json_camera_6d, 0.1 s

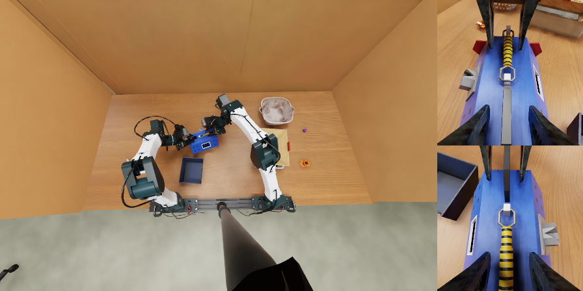R -55 -74 842, -67 46 59, -33 -89 32, 38. L -149 -38 828, 84 -9 54, 33 88 -35, 36. Camera 896, 0 -35 -94
{"right": {"position": [-0.055, -0.074, 0.842], "rotation": [-0.670, -0.015, -0.742, -0.329, -0.890, 0.315], "gripper": 0.038}, "left": {"position": [-0.149, -0.038, 0.828], "rotation": [0.442, -0.472, -0.763, 0.326, 0.877, -0.354], "gripper": 0.036}}

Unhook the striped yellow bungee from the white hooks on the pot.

{"right": {"position": [-0.053, -0.070, 0.844], "rotation": [-0.680, -0.022, -0.733, -0.327, -0.886, 0.330], "gripper": 0.038}, "left": {"position": [-0.150, -0.038, 0.829], "rotation": [0.448, -0.469, -0.762, 0.331, 0.878, -0.346], "gripper": 0.036}}
